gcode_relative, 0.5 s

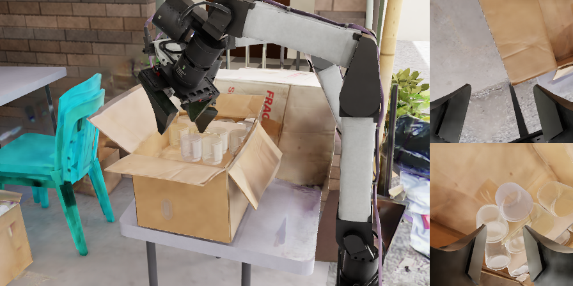R 433 -115 256, 38 6 -92, 65 -73 22, 49. L 377 183 378, 57 -27 -78, -42 -91 1, 86. Camera 72 996 693, 25 -89 -39, -96 -27 -1

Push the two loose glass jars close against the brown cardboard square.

T1 G91 G1 X-0.4 Y18.4 Z-5.5 A-5.8 B1.1 C20.2 S56.8
T2 G91 G1 X0.0 Y0.0 Z0.0 A0.0 B0.0 C0.0 S86.5
